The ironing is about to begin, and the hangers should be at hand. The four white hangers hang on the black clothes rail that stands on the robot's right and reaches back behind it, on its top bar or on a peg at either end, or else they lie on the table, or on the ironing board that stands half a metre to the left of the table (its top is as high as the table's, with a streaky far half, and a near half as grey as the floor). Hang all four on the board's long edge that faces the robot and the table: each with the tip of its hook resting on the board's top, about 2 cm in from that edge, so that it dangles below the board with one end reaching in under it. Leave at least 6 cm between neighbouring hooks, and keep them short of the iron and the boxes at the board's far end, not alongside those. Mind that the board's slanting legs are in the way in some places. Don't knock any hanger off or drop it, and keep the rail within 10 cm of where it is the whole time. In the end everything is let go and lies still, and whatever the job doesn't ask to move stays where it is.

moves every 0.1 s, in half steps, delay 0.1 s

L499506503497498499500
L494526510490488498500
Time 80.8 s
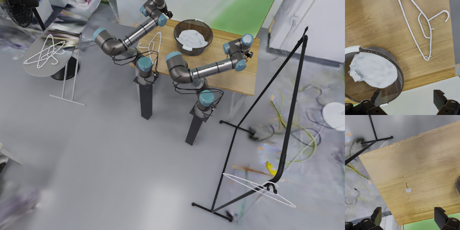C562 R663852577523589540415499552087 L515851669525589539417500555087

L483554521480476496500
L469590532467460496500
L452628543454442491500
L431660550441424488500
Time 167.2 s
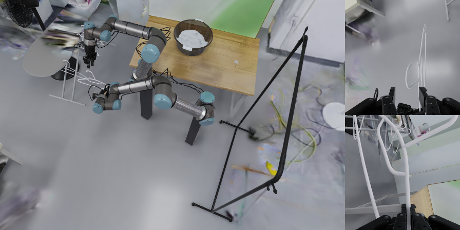C562 R405918539508539592527410535008 L373884553491590457539543581044

L501556488552490469500
L495562485565490469500
L488558484568490475500
L484544485559492484500
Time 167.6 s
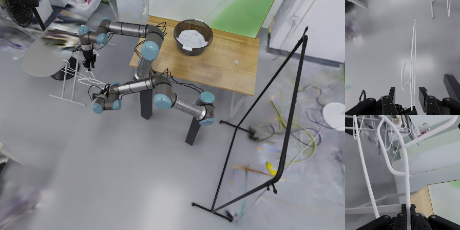C562 R405918539508539592527410535008 L374889551503596473540524589044

L484528490542494491500
L488516493524496495500
L491508495513498499500
L493504499506500499500
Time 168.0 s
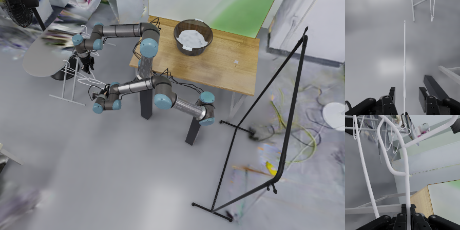C562 R405918539508539592527410535008 L372894550509599493538503592044

L496500500
L496500500
hold
hold
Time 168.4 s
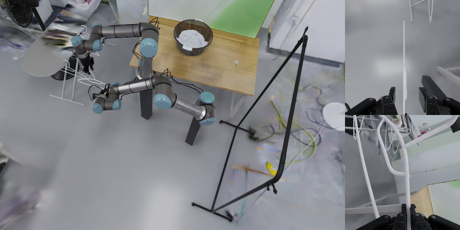C562 R405918539508539592527410535008 L372894550509599495538501592044

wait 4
L502502499
hold
L501504497501498502500
L503506496
L503506496
L503506496
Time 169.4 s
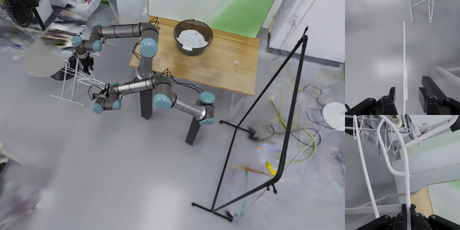C562 R405918539508539592527410535008 L372895549509599495538502593044

L503506496
L501504497503500501460
L501504497503500501460
L502502499503500501460
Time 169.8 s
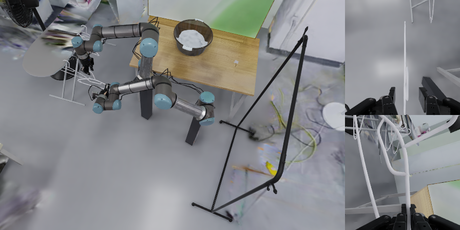C562 R405918539508539592527410535008 L372895549508600495538501593044

hold
L500500500500500500468
L500500500500500500484
L500500500500500500491
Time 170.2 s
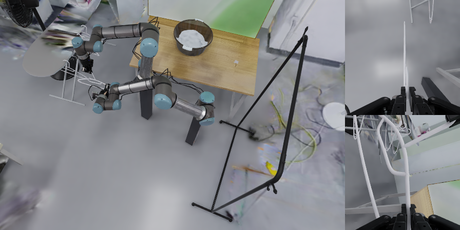C562 R405918539508539592527410535008 L372895549508600496538501593009

L500500500500500500491
L500500500500500500491
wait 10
R500502500500500500536
R500502500500500500536
R500500500500500500536
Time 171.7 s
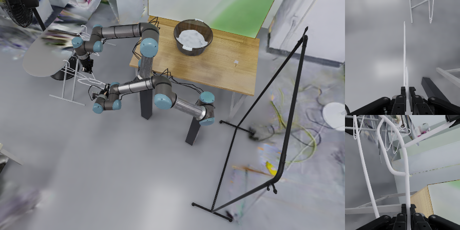C562 R405918539508539592527410535008 L372895549508600496538501593009

R500500500500500500536
R500500500500500500527
R500500500500500500512
hold
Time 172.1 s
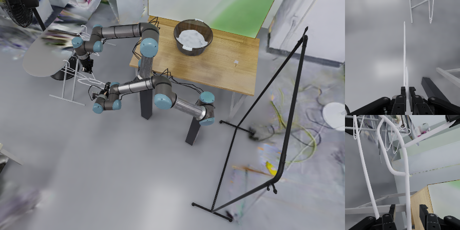C562 R405918539508539592527410535044 L372895549508600496538501593009

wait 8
R499498494
R499496487
R499494483
R497492479
R497492479
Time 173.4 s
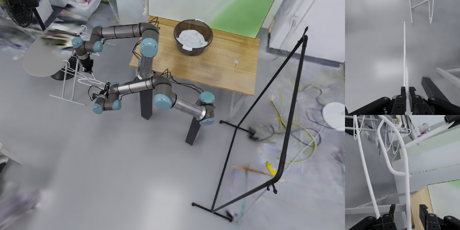C562 R404918537508539592527410535044 L372895549508600496538501593009

R498492481
R499494483
R499496485
R500496487
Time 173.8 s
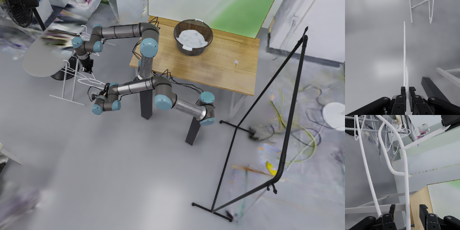C562 R404917535508539592527410535044 L372895549508600496538501593009

R499496487
R499496489
R499496489
R499498489
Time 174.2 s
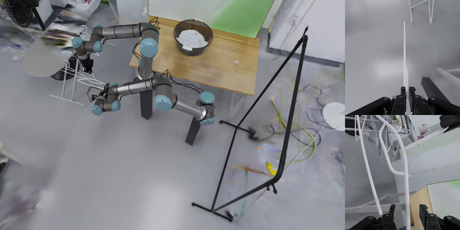C562 R404916534508539592527410535044 L372895549508600496538501593009

R500498491
R498498492
R498498492
R498498492
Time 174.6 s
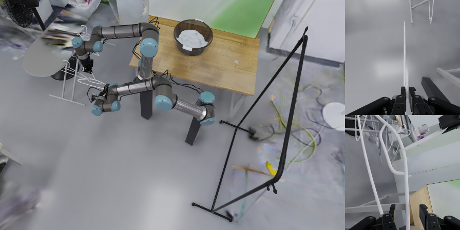C562 R404915533508539592527410535044 L372895549508600496538501593009

R498498492
R500498491
R500498491
R500498491
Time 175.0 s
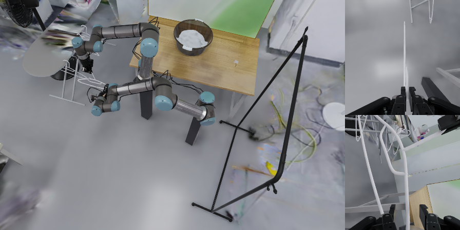C562 R404915532508539592527410535044 L372895549508600496538501593009

R500498491
R499498494
R500500496
hold
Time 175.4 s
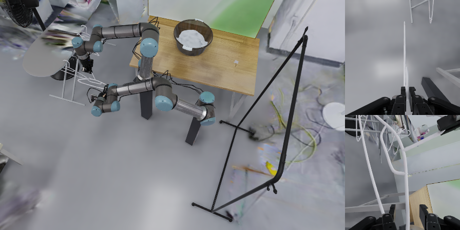C562 R404915531508539592527410535044 L372895549508600496538501593009

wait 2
L480514523503504501491
L429554589509516500491
L371612682517530499491
L382606673514528498491
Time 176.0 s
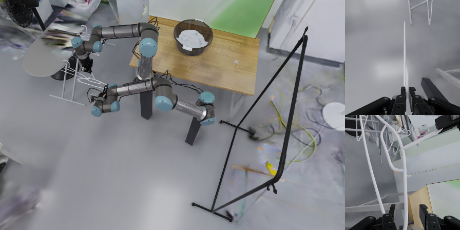C562 R404915531508539592527410535044 L369898552508600497540500592009

L361654749521540497491
L400622697516530497491
L403658754520538495491
L434622697515528495491
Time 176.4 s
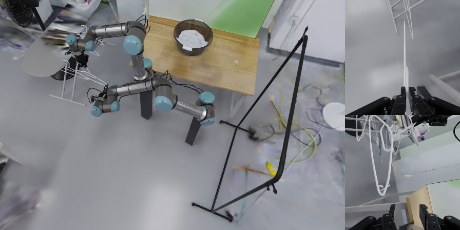C562 R404915531508539592527410535044 L352915580509600504554492584009

L444642725517532494491
L466606666511524495491
L478596650511520495491
L488564601507514497491
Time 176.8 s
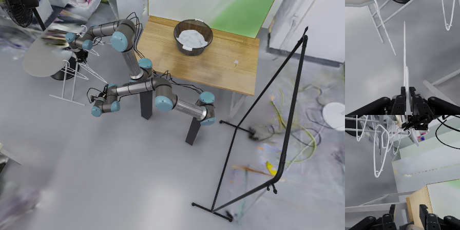C562 R404915531508539592527410535044 L346929602512599508562486577009

L493542565504508498491
L496524537
L498512519
L498506510
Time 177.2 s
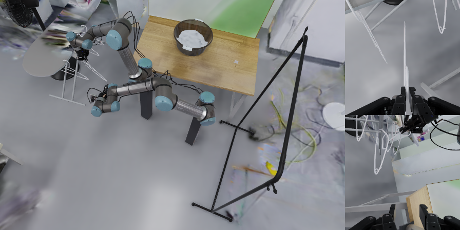C562 R404915531508539592527410535044 L345935611513599510565484574009

L498502505
L499502503
hold
hold
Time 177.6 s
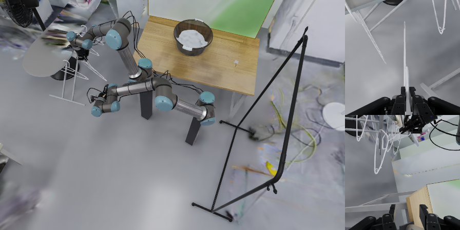C562 R404915531508539592527410535044 L345935612513599510565484574009

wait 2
L491504504499498503491
L462514518498490510491
L421530539494478520491
L379546563493464532491
L344558587494452543491
L325564607498442552491
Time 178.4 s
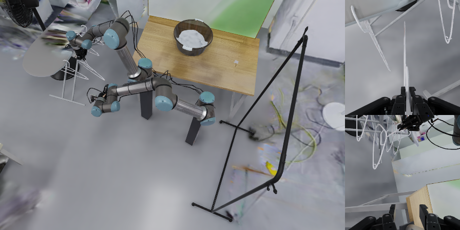C562 R404915531508539592527410535044 L337938617505599509560490579009

L321564617504438556491
L334558618509438556491
L358548607512444550491
L395536582512456539491
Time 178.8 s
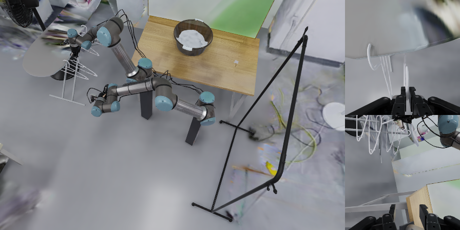C562 R404915531508539592527410535044 L316946630481598507540501592009

L432522557509470524491
L462514531507482514491
L481506516503490507491
L490504507
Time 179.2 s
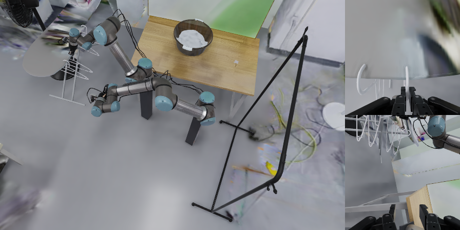C562 R404915531508539592527410535044 L305950638468594508525501597009

L495502503
hold
hold
hold
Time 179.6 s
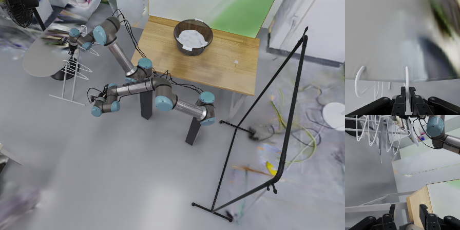C562 R404915531508539592527410535044 L305950638467594507524501597009

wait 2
L503506496
L505512491
L505512491
L505510491
L504508494
L503504496
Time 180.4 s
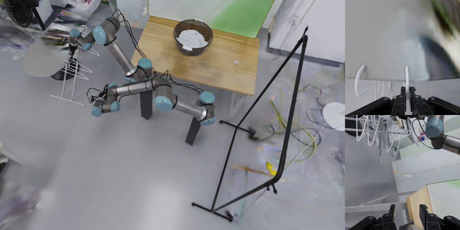C562 R404915531508539592527410535044 L305951638467594507524501597009

L503504496500500500535
L501502497500500500535
L502502499500500500535
L502500499500500500535
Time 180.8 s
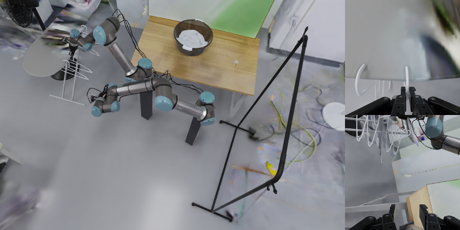C562 R404915531508539592527410535044 L305951637467594507524501597013

L504490500500500500527
L508478498500500500510
L513466499
L513456499
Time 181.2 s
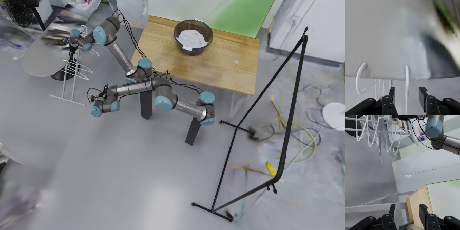C562 R404915531508539592527410535044 L306950637467594507524501597044

L514452498
L514450498
L514450498
L515450499
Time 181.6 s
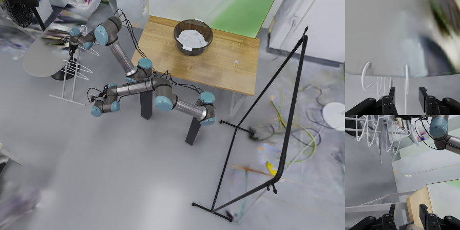C562 R404915531508539592527410535044 L308945637467594507524501597043

L515450499
L517450499
L516448497
L516450497
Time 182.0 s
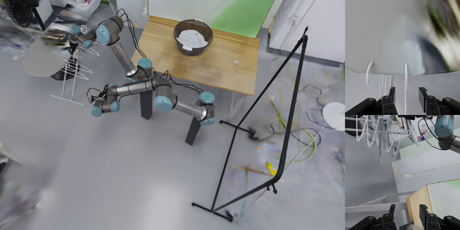C562 R404915531508539592527410535044 L310940636467594507524501597043

L511460499
L506472499
L504482500
L503488501
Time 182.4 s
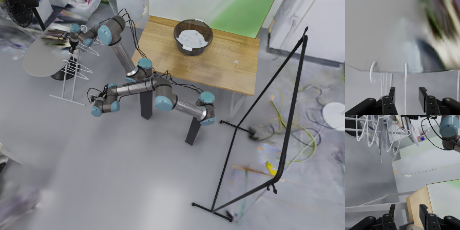C562 R404915531508539592527410535044 L311936636467594507524501597043

L501492502
L501494502
L501494502
L498496501
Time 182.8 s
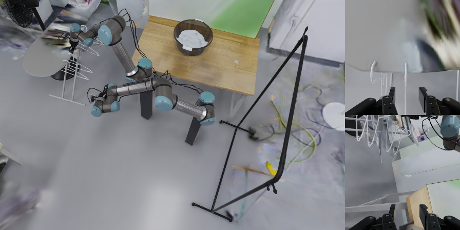C562 R404915531508539592527410535044 L311935636467594507524501597043

hold
hold
hold
hold
